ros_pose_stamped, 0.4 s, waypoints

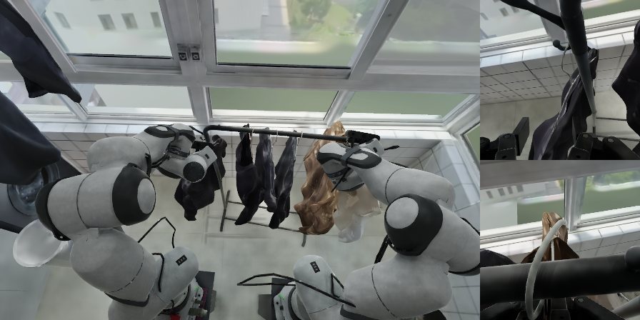R 638 -426 1262, 71 -9 -70, -13 -99 -1, 5. L 539 247 1194, 57 17 -81, 3 -98 -19, 53. Camera -2 21 2218, 48 2 -88, 9 -100 2
right_pose: {position: {x: 0.6378, y: -0.4261, z: 1.2623}, orientation: {x: 0.920, y: -0.062, z: 0.386, w: 0.021}}
right_gripper: {position: 0.0055}
left_pose: {position: {x: 0.5390, y: 0.2474, z: 1.1935}, orientation: {x: -0.950, y: 0.012, z: -0.297, w: 0.095}}
left_gripper: {position: 0.0527}

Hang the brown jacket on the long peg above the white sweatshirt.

right_pose: {position: {x: 0.5776, y: -0.4186, z: 1.2858}, orientation: {x: 0.927, y: -0.004, z: 0.376, w: 0.002}}
right_gripper: {position: 0.0000}
left_pose: {position: {x: 0.5388, y: 0.2472, z: 1.1934}, orientation: {x: -0.950, y: 0.012, z: -0.297, w: 0.095}}
